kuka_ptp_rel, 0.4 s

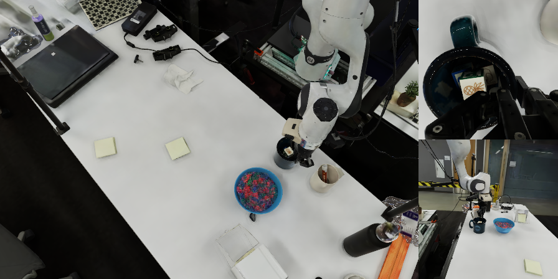R joints 4 14 19 -142 -12 155 63, 427 204 88, -1 0 -100, 48 88 0, 15. Camera 1008 279 1188, -35 -30 -89, -66 75 0

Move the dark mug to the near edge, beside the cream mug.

PTP_REL {A1 0.02, A2 -0.16, A3 -0.03, A4 -0.10, A5 0.03, A6 0.10, A7 0.03}
GRIP(0.0)
